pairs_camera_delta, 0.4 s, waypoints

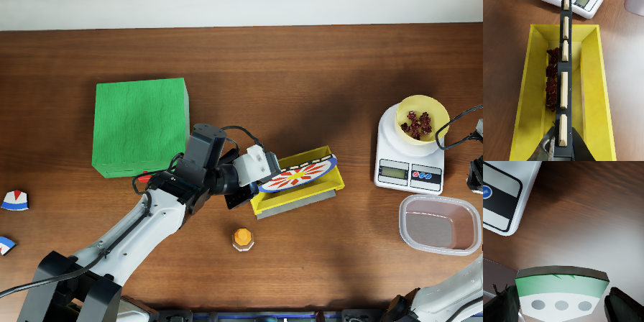R 512 42 848, 0 38 92, 96 -25 10, 53. L 47 34 817, 76 0 65, 29 90 -34, 9. Camera 906, -1 -35 -94

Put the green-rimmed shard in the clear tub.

R: position x=-97 y=+73 z=-50 rotation rx=+1.7 ry=+8.4 rz=+17.9 grip=-6 | L: position x=+0 y=+0 z=+0 rotation rx=+0.1 ry=+0.0 rz=+0.0 grip=-9
